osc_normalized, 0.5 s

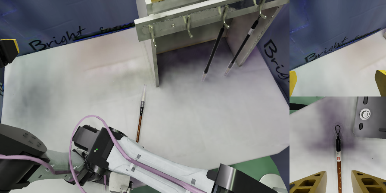R 66 111 72, -1 -3 -100, -9 100 -2, 29. L 277 498 292, 83 -4 -56, -3 -100 3, 94. Camera 55 -4 713, 31 17 -94, 22 -97 -10

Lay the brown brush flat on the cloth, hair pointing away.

[-0.003, 0.002, 0.001, 0.008, 0.010, -0.006, 0.37, 0.000, 0.000, 0.000, 0.000, 0.000, 0.000, -1.00]
